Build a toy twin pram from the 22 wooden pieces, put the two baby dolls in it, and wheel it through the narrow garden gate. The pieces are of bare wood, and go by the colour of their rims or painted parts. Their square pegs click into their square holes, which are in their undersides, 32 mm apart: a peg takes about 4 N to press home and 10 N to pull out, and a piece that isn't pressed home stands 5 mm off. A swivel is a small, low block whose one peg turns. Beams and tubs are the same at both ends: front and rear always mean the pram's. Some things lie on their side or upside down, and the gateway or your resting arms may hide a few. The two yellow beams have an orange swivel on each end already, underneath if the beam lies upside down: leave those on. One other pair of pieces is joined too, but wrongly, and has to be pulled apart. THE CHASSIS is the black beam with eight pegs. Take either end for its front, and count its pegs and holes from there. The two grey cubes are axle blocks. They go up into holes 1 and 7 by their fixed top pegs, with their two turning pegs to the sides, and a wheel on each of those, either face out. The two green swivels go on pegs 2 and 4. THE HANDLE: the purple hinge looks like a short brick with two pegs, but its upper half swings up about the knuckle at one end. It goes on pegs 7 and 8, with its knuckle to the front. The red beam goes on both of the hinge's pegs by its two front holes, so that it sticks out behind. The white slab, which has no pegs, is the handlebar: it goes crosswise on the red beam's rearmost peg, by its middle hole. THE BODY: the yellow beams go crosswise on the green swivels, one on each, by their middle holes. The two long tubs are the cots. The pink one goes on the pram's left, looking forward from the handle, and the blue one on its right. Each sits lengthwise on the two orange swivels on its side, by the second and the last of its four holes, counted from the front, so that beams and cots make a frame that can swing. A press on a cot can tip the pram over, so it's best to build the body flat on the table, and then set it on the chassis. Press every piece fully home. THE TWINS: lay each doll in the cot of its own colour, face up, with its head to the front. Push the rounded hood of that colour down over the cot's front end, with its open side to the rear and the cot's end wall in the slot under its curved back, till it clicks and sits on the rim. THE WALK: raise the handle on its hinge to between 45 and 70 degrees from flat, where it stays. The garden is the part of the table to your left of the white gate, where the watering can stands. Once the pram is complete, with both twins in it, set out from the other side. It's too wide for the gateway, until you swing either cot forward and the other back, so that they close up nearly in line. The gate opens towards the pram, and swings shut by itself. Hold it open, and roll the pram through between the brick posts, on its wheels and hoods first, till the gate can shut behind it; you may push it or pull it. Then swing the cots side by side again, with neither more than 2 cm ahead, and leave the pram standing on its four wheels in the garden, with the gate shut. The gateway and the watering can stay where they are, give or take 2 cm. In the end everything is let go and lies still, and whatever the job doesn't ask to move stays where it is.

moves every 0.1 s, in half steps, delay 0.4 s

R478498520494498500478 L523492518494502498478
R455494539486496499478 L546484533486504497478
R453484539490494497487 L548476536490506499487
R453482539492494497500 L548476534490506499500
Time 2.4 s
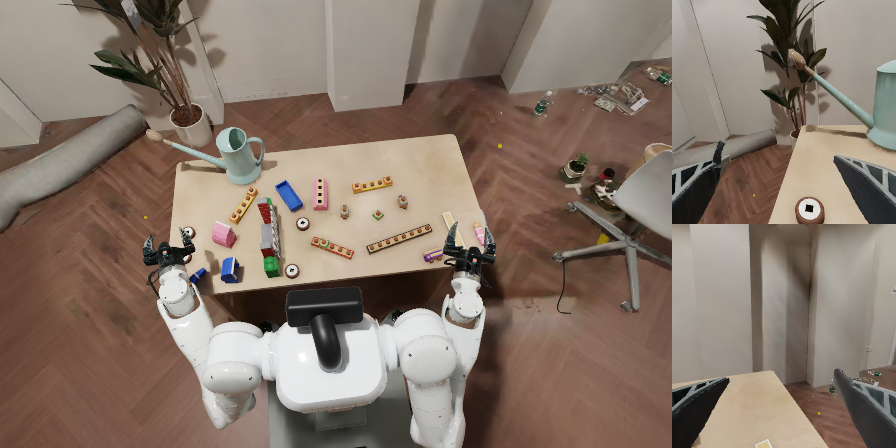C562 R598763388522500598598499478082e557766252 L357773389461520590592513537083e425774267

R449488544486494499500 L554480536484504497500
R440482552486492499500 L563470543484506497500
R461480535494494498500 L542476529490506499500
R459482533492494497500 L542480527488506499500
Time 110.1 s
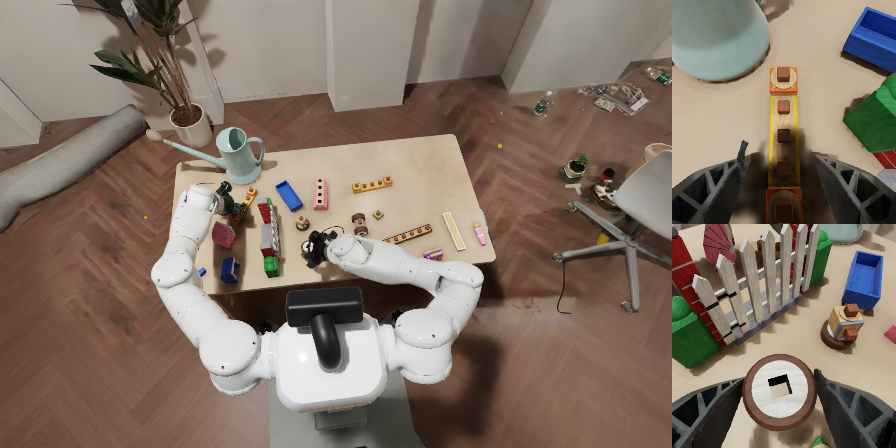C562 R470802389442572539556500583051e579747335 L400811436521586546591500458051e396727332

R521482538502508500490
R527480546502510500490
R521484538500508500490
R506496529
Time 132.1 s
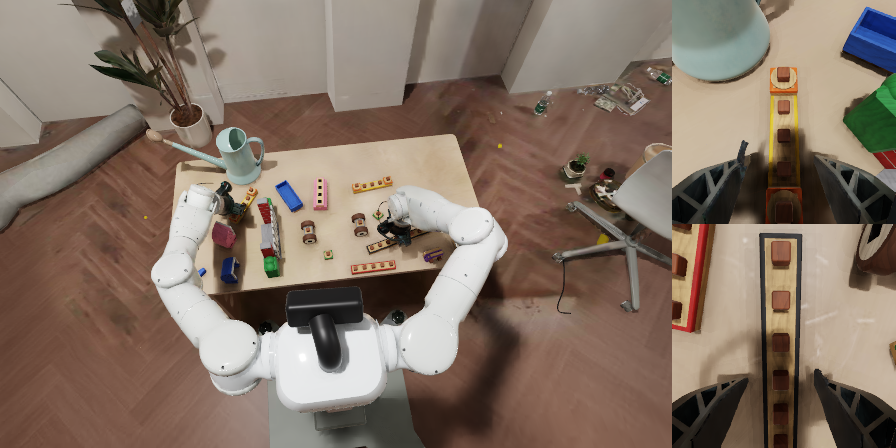C562 R549816404500600501464499593052e579702350 L400811436521586546591500458051e396727332

R498512500
R498510498
R498510500
R498514502
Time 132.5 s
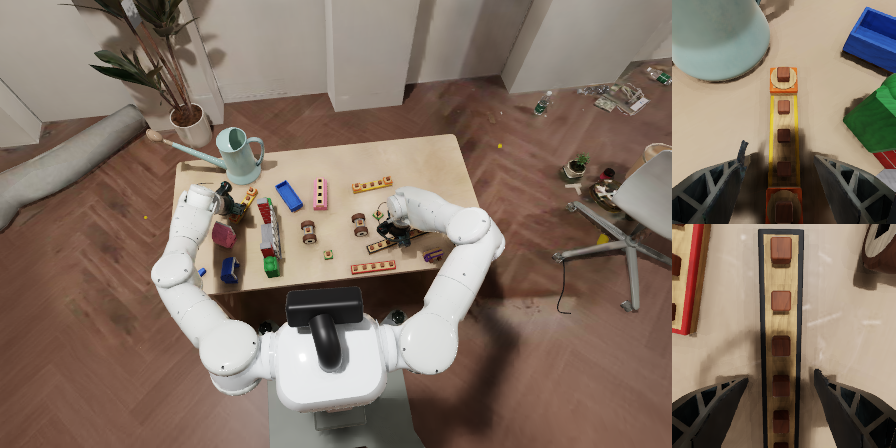C562 R549818404500600500464500593052e578703351 L400811436521586546591500458051e396727332

R498512500
R498508498
R498506500
R498506500
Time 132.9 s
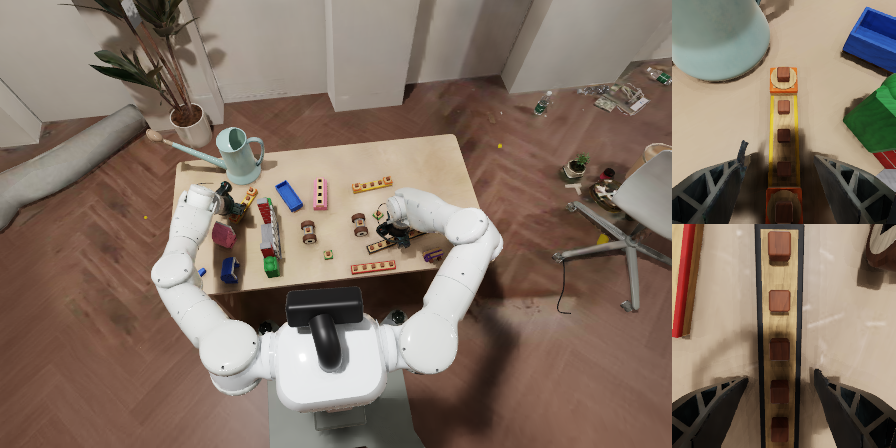C562 R548821405500600500464500593052e577705351 L400811436521586546591500458051e396727332

R500506500
R500506500
R500506500
R498506500
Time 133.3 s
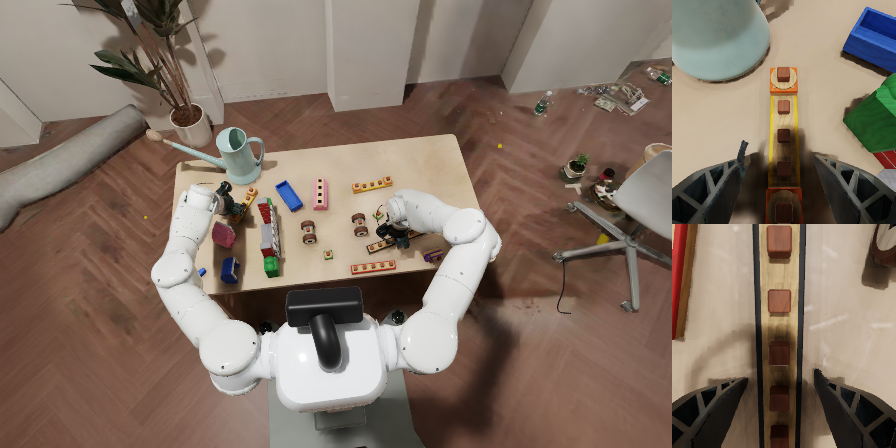C562 R548822404500600500464500593052e577706352 L400811436521586546591500458051e396727332

R498506500
R498508500
R498508500
R498508500
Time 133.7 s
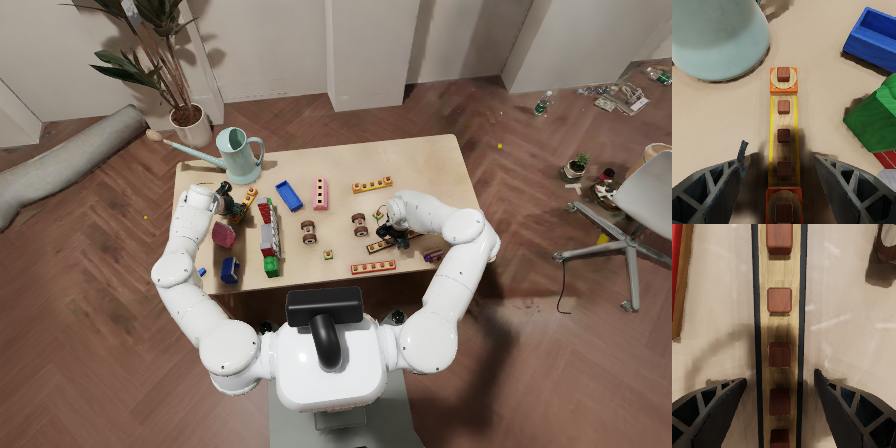C562 R548823404500600500464500593052e576707352 L400811436521586546591500458051e396727332

R500500500
R500500500
R500498498
hold
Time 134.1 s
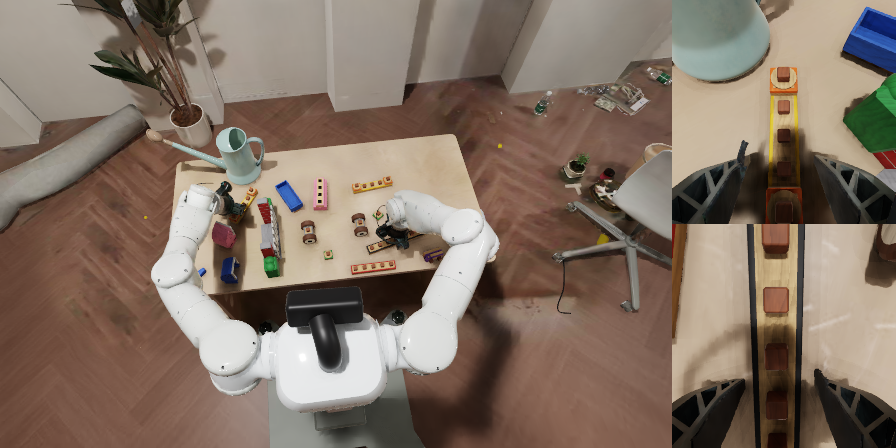C562 R548824405500600500464500593052e576707352 L400811436521586546591500458051e396727332

R500496496
R503494492
R502496494500500500460
R502498498500500500460
R502500498500500500461
R502500498500500500469
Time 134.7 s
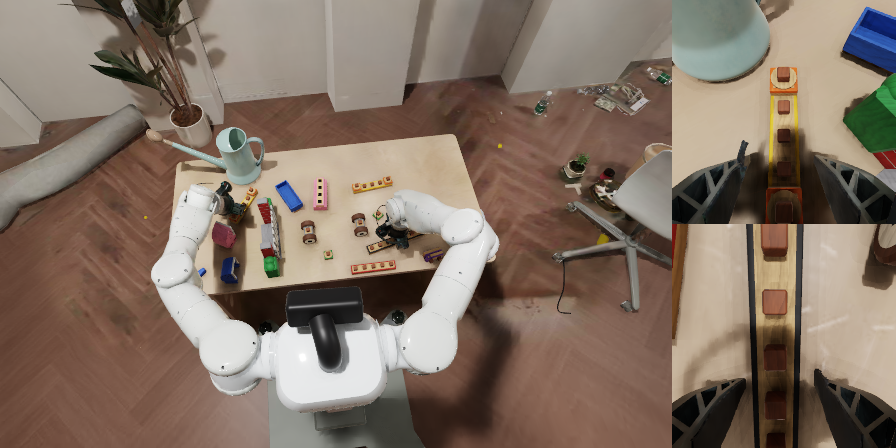C562 R548823404500600500464500593052e576707352 L400811436521586546591500458051e396727332

R502500498500500500469
R502500498500500500469
hold
hold
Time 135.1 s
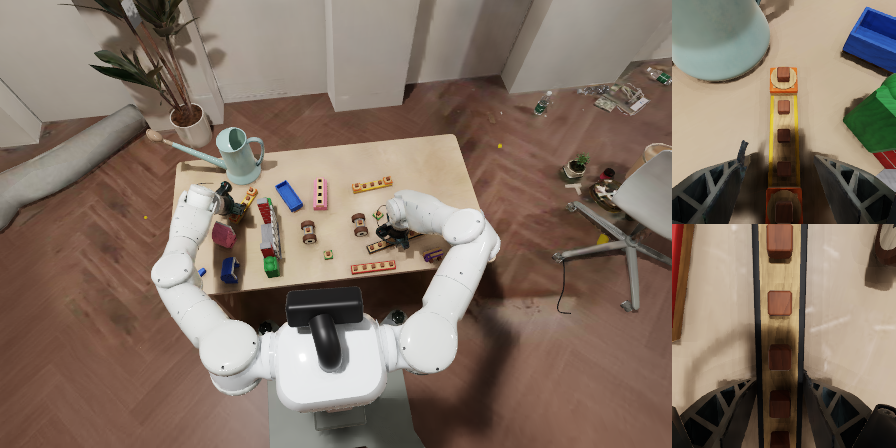C562 R548823404500600500464500593031e577706352 L400811436521586546591500458051e396727332

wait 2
R496470502500502500490
R492440503500504500490
R455430513500506500490
R422436518502508500490
R410452518502504502490
R421466516500504502490
R431474515e469506516
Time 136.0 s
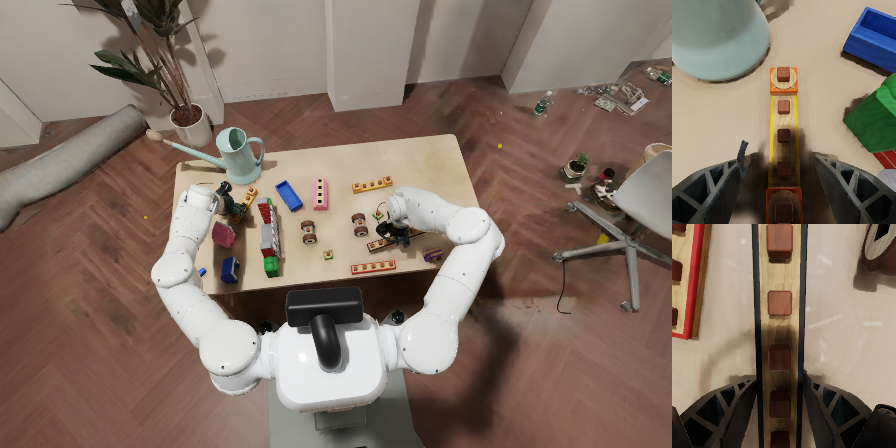C562 R547816404501600499467501594031e577703351 L400811436521586546591500458051e396727332

R431474515500504500490e467508516
R427478513500506502490
R429478513500506502490
R431478513500504500490
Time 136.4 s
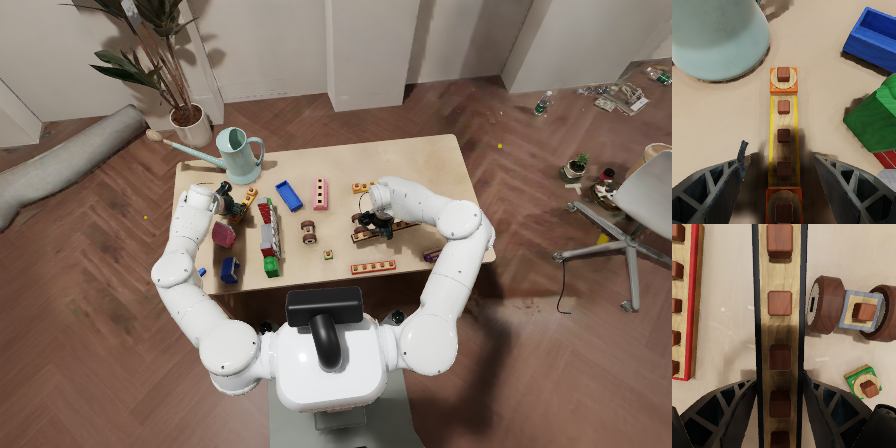C562 R531807408500600500471500596031e570700354 L400811436521586546591500458051e396727332

R429476513500504500490
R429476513500504500490
R429476513500506500490
R427476513
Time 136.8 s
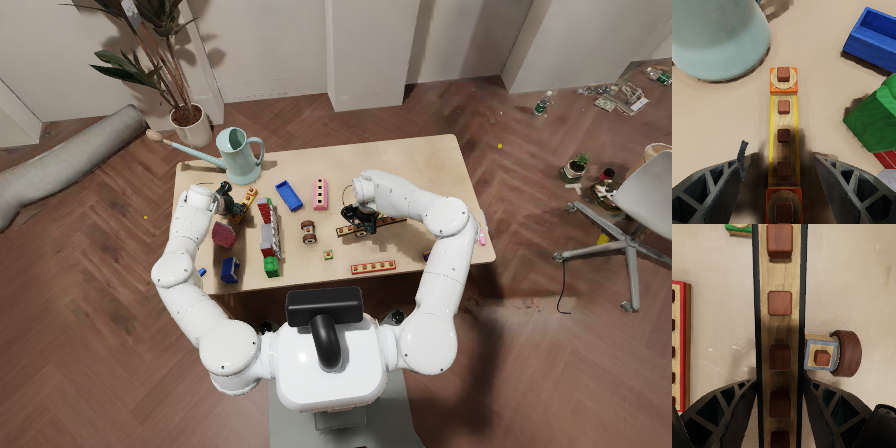C562 R518802410500600500476500597031e562700357 L400811436521586546591500458051e396727332

R429476513500504502490
R435490511500506502490e451520506
R443502510e456526505
R450510504500504502490
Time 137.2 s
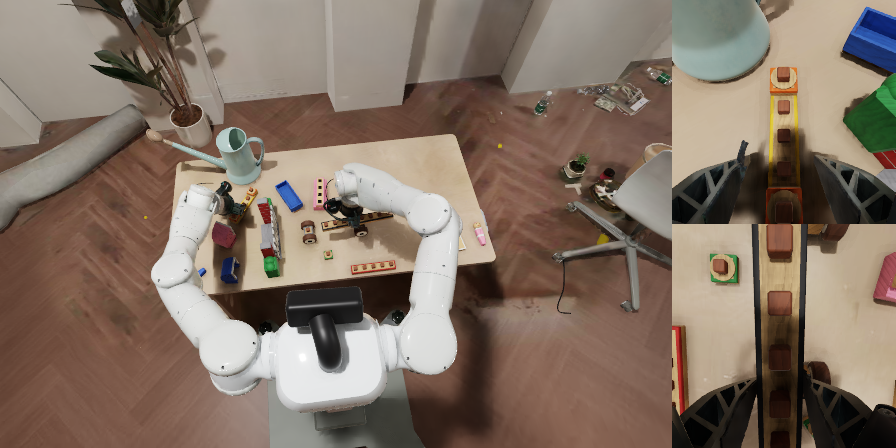C562 R505797413501600500479501598031e552701360 L400811436521586546591500458051e396727332

R462506503
R478512502
R490518499
R496520498
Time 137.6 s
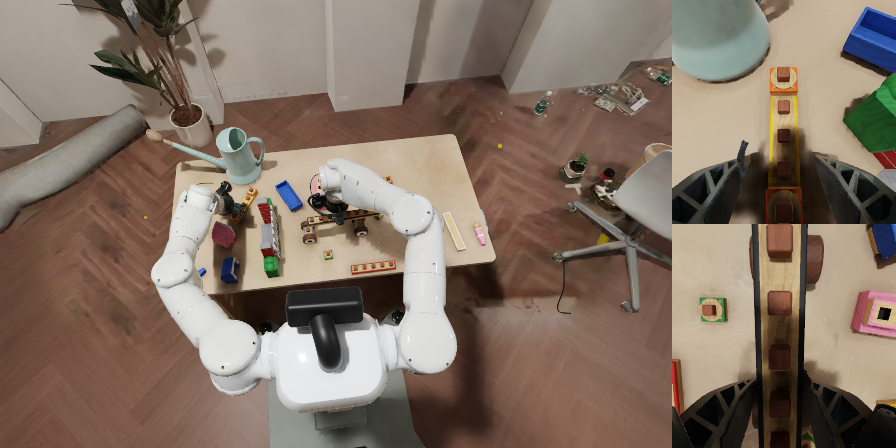C562 R495796415500600500483500598031e544703361 L400811436521586546591500458051e396727332

R498518500
R498516500500502500490
R498516500
R498516498
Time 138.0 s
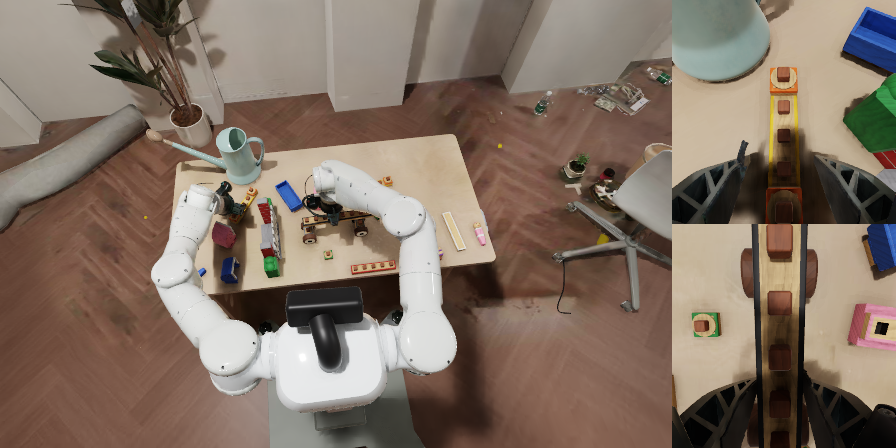C562 R491799415500600500484500599031e541706361 L400811436521586546591500458051e396727332

R498510500
R498506500
hold
hold
